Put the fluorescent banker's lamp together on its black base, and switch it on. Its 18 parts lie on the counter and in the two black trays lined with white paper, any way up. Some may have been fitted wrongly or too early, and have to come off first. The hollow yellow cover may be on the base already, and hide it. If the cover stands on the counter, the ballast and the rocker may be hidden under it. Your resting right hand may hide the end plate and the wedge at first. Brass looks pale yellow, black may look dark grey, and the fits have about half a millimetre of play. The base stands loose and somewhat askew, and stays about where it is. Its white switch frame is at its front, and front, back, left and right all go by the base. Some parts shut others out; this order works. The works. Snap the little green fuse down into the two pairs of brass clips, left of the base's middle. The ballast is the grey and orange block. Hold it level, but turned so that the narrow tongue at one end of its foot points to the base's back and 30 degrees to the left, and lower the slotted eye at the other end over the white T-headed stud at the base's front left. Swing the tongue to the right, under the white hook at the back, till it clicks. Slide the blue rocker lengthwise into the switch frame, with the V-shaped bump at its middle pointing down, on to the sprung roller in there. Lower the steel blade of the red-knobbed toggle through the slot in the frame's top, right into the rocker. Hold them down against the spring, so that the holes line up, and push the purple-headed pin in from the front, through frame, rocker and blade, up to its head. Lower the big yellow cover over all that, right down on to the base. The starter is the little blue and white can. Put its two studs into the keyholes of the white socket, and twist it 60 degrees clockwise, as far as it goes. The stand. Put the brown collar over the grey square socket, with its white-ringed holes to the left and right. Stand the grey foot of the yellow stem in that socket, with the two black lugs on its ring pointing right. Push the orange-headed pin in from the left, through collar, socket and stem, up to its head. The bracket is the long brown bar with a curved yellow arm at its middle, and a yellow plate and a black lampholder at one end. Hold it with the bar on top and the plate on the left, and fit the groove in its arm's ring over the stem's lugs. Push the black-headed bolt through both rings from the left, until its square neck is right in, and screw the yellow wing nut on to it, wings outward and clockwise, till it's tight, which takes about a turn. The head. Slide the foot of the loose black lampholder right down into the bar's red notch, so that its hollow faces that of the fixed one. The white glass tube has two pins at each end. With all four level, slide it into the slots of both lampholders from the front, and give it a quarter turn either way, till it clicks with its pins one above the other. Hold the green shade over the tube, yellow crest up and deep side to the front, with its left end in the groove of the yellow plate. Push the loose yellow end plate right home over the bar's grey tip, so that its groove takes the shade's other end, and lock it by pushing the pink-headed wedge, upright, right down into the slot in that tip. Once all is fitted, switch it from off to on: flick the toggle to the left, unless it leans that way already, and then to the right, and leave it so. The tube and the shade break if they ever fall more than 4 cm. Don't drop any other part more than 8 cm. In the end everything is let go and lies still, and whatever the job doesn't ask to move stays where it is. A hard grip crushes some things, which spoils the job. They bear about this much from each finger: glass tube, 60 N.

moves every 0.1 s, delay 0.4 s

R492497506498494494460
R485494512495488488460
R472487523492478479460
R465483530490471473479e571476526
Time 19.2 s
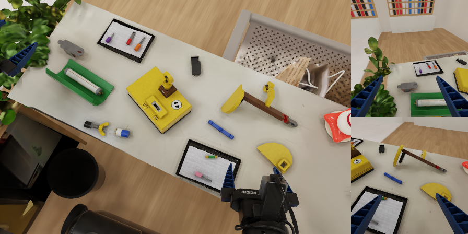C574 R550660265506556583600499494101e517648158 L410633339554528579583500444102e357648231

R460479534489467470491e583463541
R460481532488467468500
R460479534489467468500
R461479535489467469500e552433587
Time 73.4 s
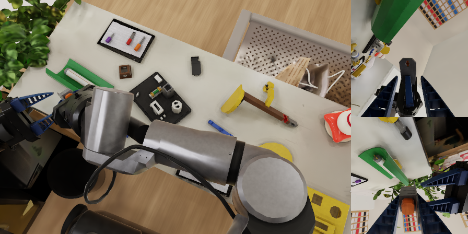C574 R434653306445571544428486432029e534591248 L429652303586498551462431561044e335601256

R509493500479511519490
R512492498473515525490
R514490500471517527490
R514491499470517528490
R514491499469517528490e515540478
R514492498469517528490e512542476
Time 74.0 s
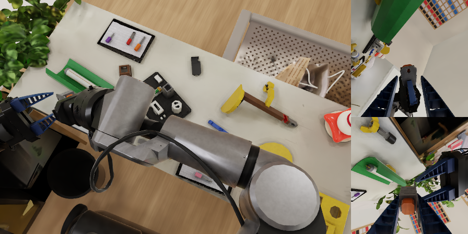C574 R436650304433567532427451452029e538595245 L429652303586498551462431561044e335601256

R513491498469518529490 L505495499507501502500
R514492497469517529490 L511491497513501505500
R514492498469517529490 L521483494522501508500
R514492498469517529490 L528477492529502510500
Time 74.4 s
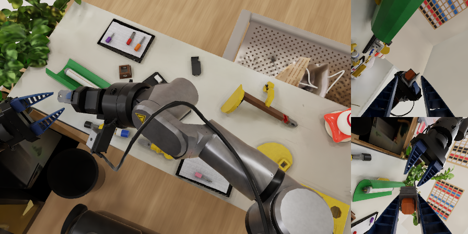C574 R441645303416549524449414498029e545606237 L429652303586498551462431561044e335601256

R514492497470517528490 L531474491532502511500
R514493497470517528490 L533473491534502512500
R513493496469516528490e501528466 L530475491530502511500
R513493496469516529490e500526465 L526477492526502509500
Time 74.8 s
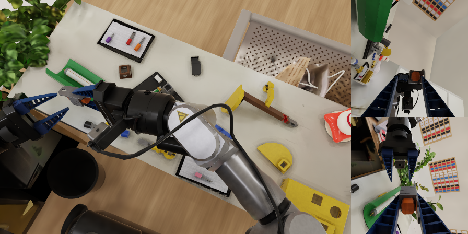C574 R446640302407524529492412547029e548619226 L436647301588494548473411537044e335602256

R512491496473515527490 L518484495518502506500e500505498
R511494495474513524490 L513488497512502503500e500505497
R508496497481510517490 L506494498506500502500
R504497497488506511490 L502497499
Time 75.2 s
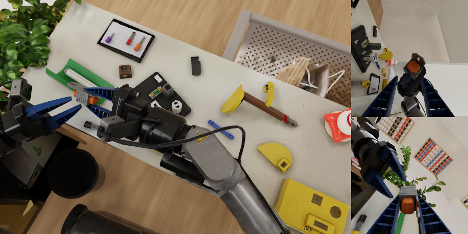C574 R452636302411503545537447577029e550627214 L448638297590490542491401494044e336603257

R502499498494503505490
hold
hold
hold
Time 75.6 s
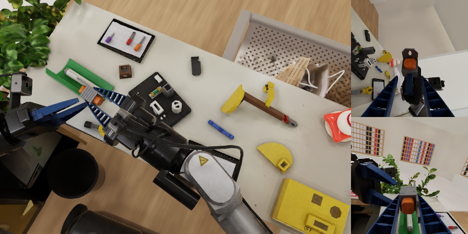C574 R455634301419496558558482580029e551631206 L451635296591488540494401484044e336604257

hold
L508498504
L516496507500501500500
L518493507
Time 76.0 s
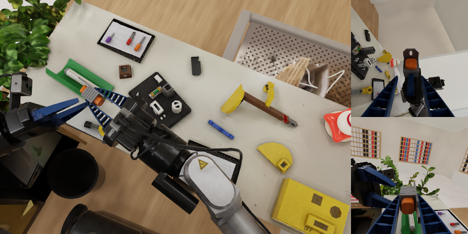C574 R456634301419496559559484579029e551631205 L451635296591488540494401484044e336604257

L516494507
L509497505
L503497502
L501499501500500499460
L501499500500500499460
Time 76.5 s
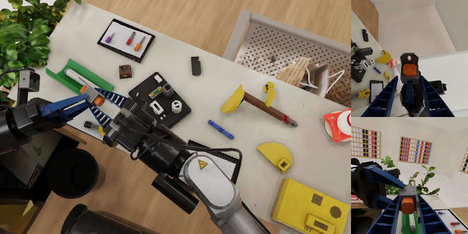C574 R456634301419496559559484579029e551631205 L457634299591489539495401485044e337607258

L501499500500500500469
L501499500500500500469
L500499500500500500469
hold
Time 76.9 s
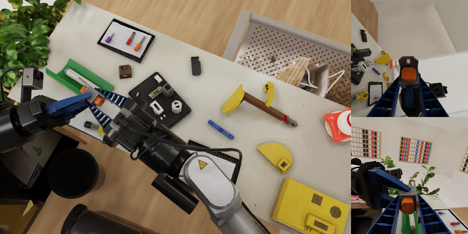C574 R456634301419496559559484579029e551631205 L457634300591488539494401485032e338608259

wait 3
R500500500501500500514
R500500500501500500513
R500500500500500500511
hold
hold
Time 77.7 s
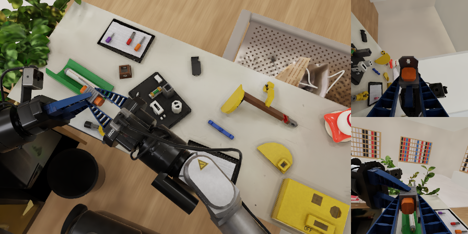C574 R456634301419496559559484579029e551631205 L457634299591489539494401485032e338608259

hold
hold
R508500494
R516501488
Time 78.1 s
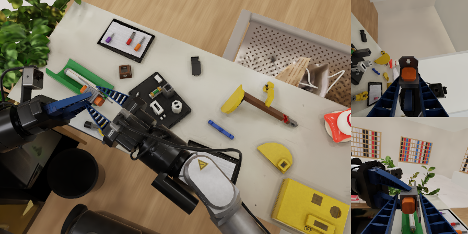C574 R455634301419496559559484579040e551631204 L457633300591489539494401485032e338608259

R519502487
R517502489
R510500494
R504500498
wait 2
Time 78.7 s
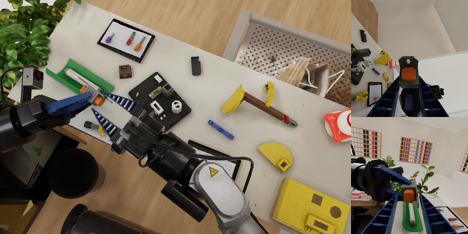C574 R462634296419496559558484580040e553631199 L457633300591489539494401485032e338608259

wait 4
L505496496507505499490
L510491491514510497490
R511506499496500495484 L518487484525517496490
R522512499491501491484 L522485478532522495490
R539522498485502482489 L521489474535525495490
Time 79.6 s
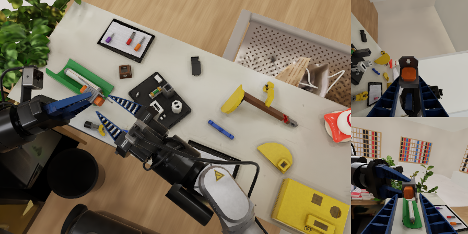C574 R463634295419496559559484579040e555629197 L458633299592487536493402481032e340608261

R550529496481501477500 L518493472535526496490
R560530497480502473500 L514500472535526497490
R562530497479502472500 L511504473535527498490e536503527
R563528498480502472500 L507512476535527499490e538501526
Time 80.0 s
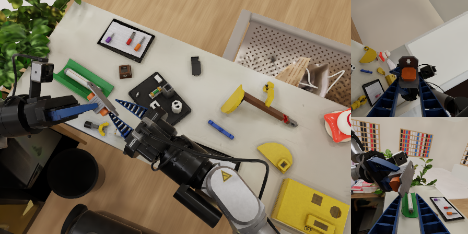C574 R471640295420513559558488581025e560615198 L465628290596473499477418448032e347610270

R566529499479502471500e493457518 L504514480535527499490
R567528500479502471500e492475521 L501521485535527501490
R563527500479502473500 L499524490535527502490
R559528499479502474500 L496528498535526502490
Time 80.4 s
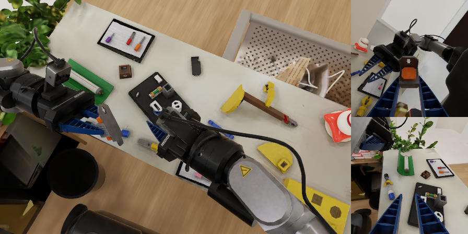C574 R494654292434557549556493583024e566587204 L469630278586484451450451429032e361610281

R559528499479502474500 L495529503536526503490
R554526498480501477500 L494531512536525504490
R549524498482502479500e481515539 L494531518537525504490
R536518499487501484500e485517528 L495531526537524504490
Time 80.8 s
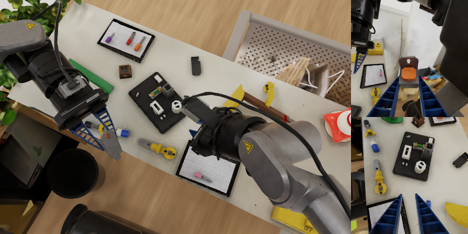C574 R521667290466590527557497582024e561578214 L467641273560519422424484437032e377605290

R520513500491501491500 L497528532537524504490
R510506501496501496500 L500526539538522504490
R504503501 L502523543539522503490
R501502500 L507520548539521502490
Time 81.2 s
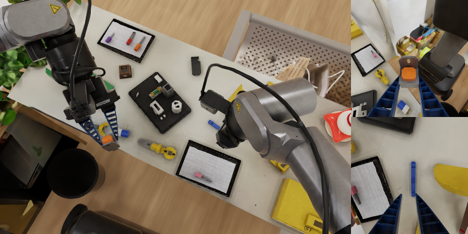C574 R541676289495600503558501581024e555579227 L463655280529563428406505466032e391595294

L511517550540520501490e516473496
L517514552541518499490e513476496
L521512553541516498490
L524515547537513496490
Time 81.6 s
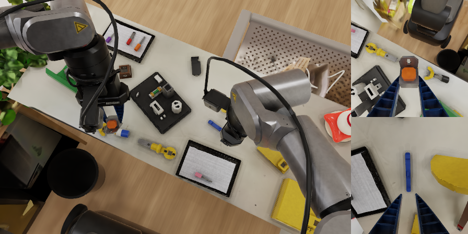C574 R543677289498600499559501581024e553582231 L463665299508594468400508500032e400585294

L525518540534511495490
L519516527525508496490
L513512514516506497490e506519501
L506507507507503498490e500515502
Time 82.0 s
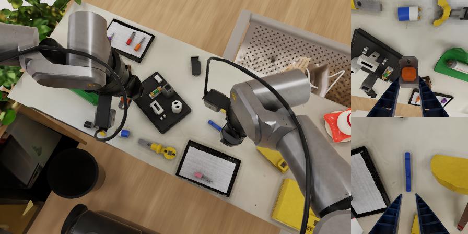C574 R543678289499600499559501581024e553582231 L471671321509597524403503525032e405580293

L502505499
L502500498
L502500499
L502500499
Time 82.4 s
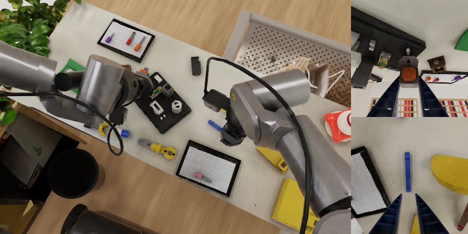C574 R543678289499600499559501581024e553582231 L476676330516586548405500533032e408583293

hold
hold
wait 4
L500502501
L500505501
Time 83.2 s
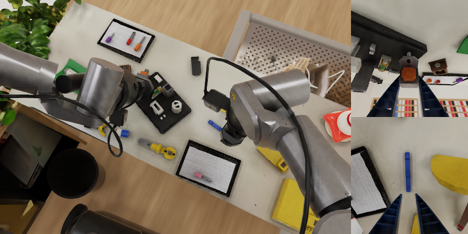C574 R543678289499600499559501581024e553582231 L477676330517586547406500533032e408584293

L499505500
L498503499
L499501500
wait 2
L499502500
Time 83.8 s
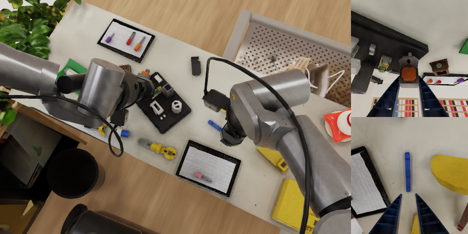C574 R543678289499600499559501581024e553582231 L477677330517586548406500533032e409585293

hold
hold
hold
hold
L499500499
L499500499
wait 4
L499502500
L499505500
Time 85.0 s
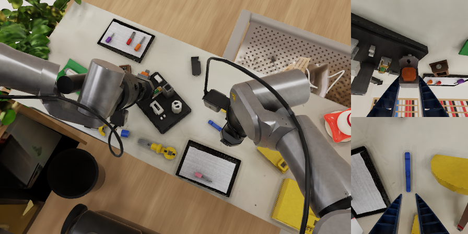C574 R543678289499600499559501581024e553582231 L477677330517586547406500533032e409585293

L499507499
L500508499
L500505500e498509501
L500502500e498507501
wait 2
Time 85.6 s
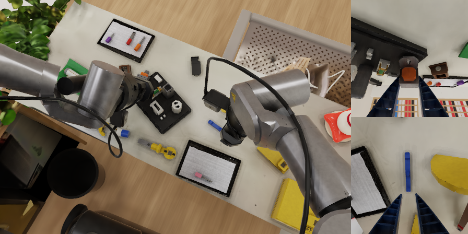C574 R543678289499600499559501581024e553582231 L477679330517586548406500533032e408586293

hold
L502500499499507501490
L504499498499513501490
L505499498500516500490
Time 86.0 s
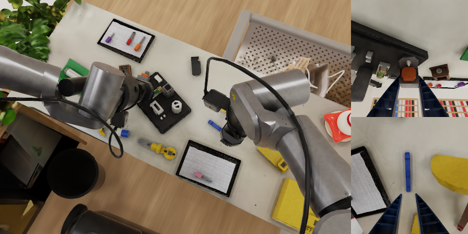C574 R543678289499600499559501581024e553582231 L477680330517586548406500533032e407587294

L505499497500517500490
L505499497500517500490e483503502
L505499497500517499490e483505502
L504499498500514499490
L503499498500512500490
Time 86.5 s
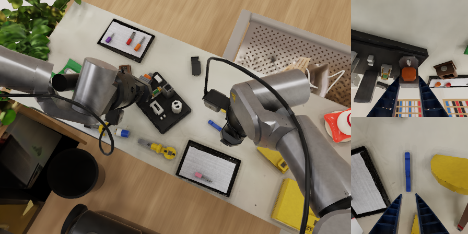C574 R543678289499600499559501581024e553582231 L479680329526587542416499553032e403587294

L502499498500509500490
L502499499500507499490
L502499499500506499490
L502499499500506500490
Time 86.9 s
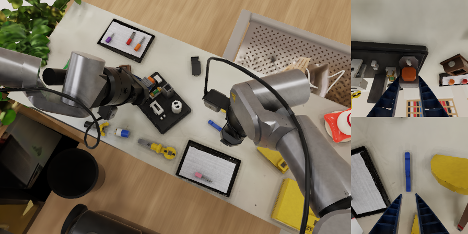C574 R543678289499600499559501581024e553582231 L480680327534587535429499571032e399587294

L501499500500503500490
Le497505500
Le497505500
hold
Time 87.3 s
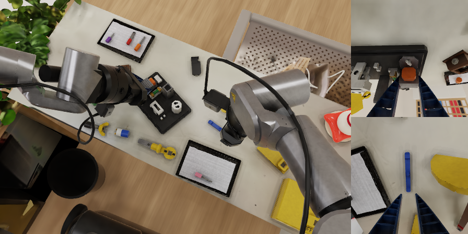C574 R543678289499600499559501581024e553582231 L481680327538587532436500577032e397587294

hold
hold
L501499500500500500514
hold
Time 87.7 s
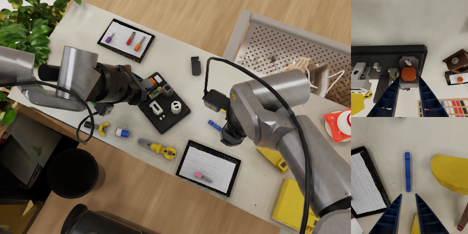C574 R543678289499600499559501581024e553582231 L481680327538587532437500577032e396588294

hold
L500501500500500500493
L500501500500500500491
L500501500500500500494
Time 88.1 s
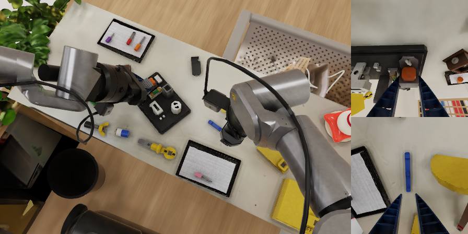C574 R543678289499600499559501581024e553582231 L481679327538587532437500577043e396588294

hold
hold
hold
hold
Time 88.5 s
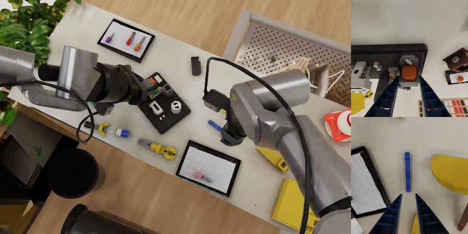C574 R543678289499600499559501581024e553582231 L481679327538587532437500577036e396588294

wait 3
R500510499
R500520499
R500523497
R499520498
R500511499
R500504499e502507498
R501500500500500500476e502505497
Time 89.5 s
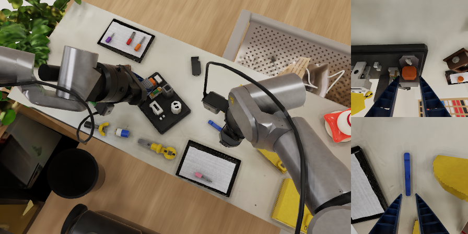C574 R543683289499600500559501581024e552584232 L481679327538587532437499577036e396588294

R499500500500500501476
R501499500500500500488
R500499500500500500491
R501499500501500500491
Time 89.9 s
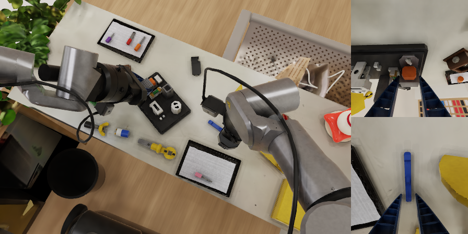C574 R543687289499600499558501581012e552587232 L481679327538587532437499577036e396588294

R501499500500500500491
hold
hold
R498500501
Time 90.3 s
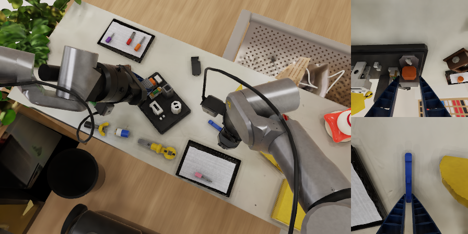C574 R543686289499600500558501581009e552587232 L481679327538587532437499577036e396588294

hold
hold
hold
hold
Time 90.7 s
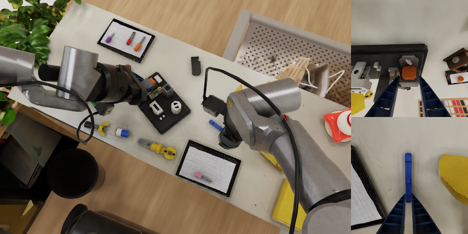C574 R543686289499600499559501581009e552587232 L481679327538587532437499577036e396588294

R499489500501498499491
R498478501502497499491
R493474507508487495491 L495490496
R487476512512478491491 L491479492
R477476513516469487491 L497471487496503496500
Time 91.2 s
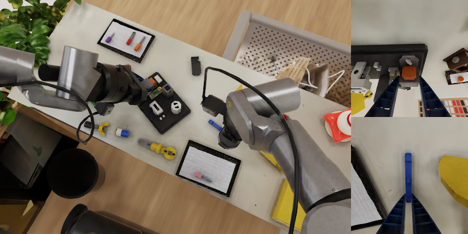C574 R542685289499600499557501582009e553586231 L481679327538587532437499577036e396587294

R475473516519464485491 L505470483491506493500
R471473515519461485491e509492483 L517469476485511488485
R484484507511478492491e507500489 L518477483488509489485
R482485506511478492491 L520479485486508488492e489516500
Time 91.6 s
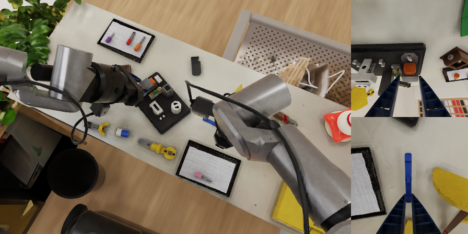C574 R538675294509598517531481593009e555580228 L480673323540587529438503579036e392584294

R490489507508484493491 L516484484488508490500
R482485507510478492491 L522477480483509486500
R479477514516468487491 L528473472479514483500
R473474513519463485491 L525476477481510485500
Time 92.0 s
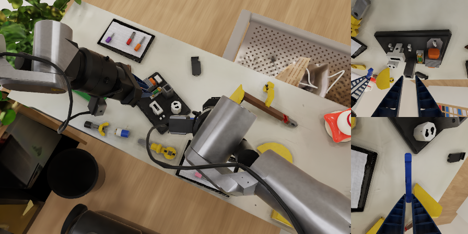C574 R529666299512590543486459590009e557577223 L487664314556583505454526585022e387584293

R473476513519463485491e511507478 L516485485487506490500
R476479511517465486491e510509478 L507493493494503496500
R478480511516469488491 L503498498
R486485507511478492491
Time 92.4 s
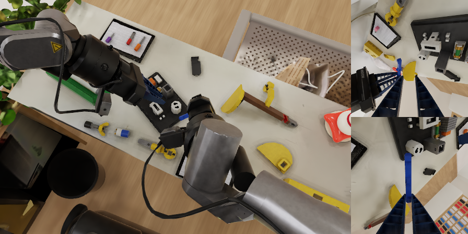C574 R520657305503576565444448564009e560576218 L497654305570567476475554580022e387594294

R492491504507486495491
R499496503504494497491
hold
R502501500
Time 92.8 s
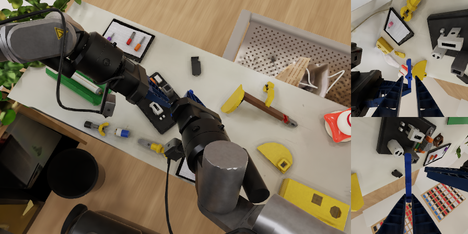C574 R509649309482561577415450519009e563578212 L498653303572563471479559578022e388598294

hold
hold
hold
L506505497
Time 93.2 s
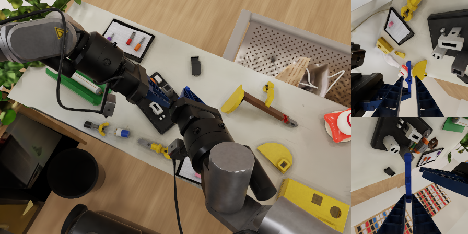C574 R509648310479559578413452513009e563578210 L499652303572563471479559578022e389598294

L512509495500498501500
L512511495
L510510495
L506507498
L502503500
L499501501500500500478
L499501501500500500478
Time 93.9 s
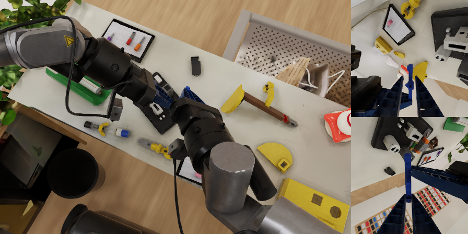C574 R509648310479559578413452513009e563578210 L503655301572564472478559578022e391599294

L499501501500500500491
L500501500500500500494
L500501500500500500494
L500501500500500500494
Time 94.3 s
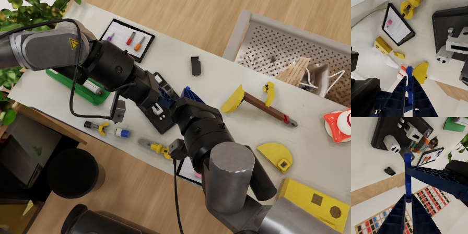C574 R509648310479559578413452513009e563578210 L504656301572564472478559578007e393600294

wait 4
R500500500500500500514
R500500500500500500513
R500500500500500500511
hold
hold
hold
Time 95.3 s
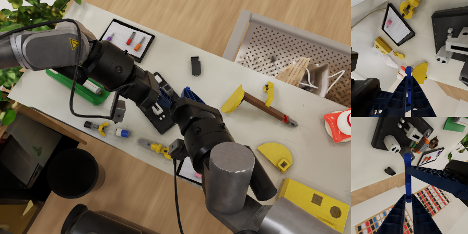C574 R509648310479559578413452513020e563578210 L504656301572564472478559578007e393600294

hold
R502494492
R504488484
R503485483
R502487485
R501492491
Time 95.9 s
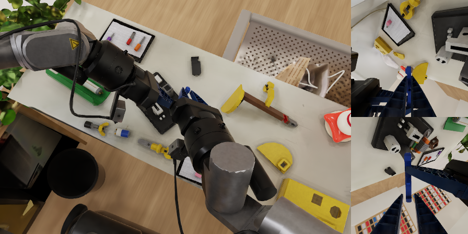C574 R510647309480559578413452514021e564577208 L504656301572564472478559578007e393600294

R500497497
hold
R498500500
hold
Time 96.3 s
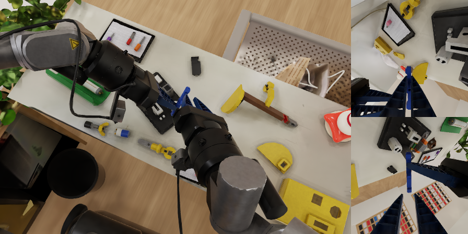C574 R511643303480559578413452514021e565574203 L504656301572564472478559578007e393600294

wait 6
L497499499492496500495
L493499497484492501495
L487500496472487502495
L484499495464483502495
R488499494497500500500 L482500495460481503495
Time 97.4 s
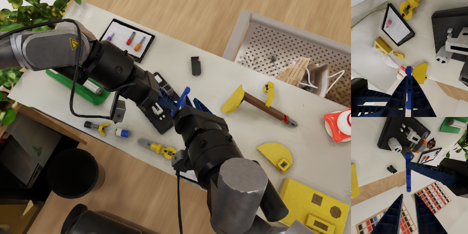C574 R511643303479559578413452513021e565574202 L504656301572563471477562575007e392601294

R476498488495500499500 L482499495459482503495
R454496482491497497500 L482499495459483503495e479527489
R440496479486496496500 L481500495458483504495e477527486
R437495479482491491500 L482499495458483503495
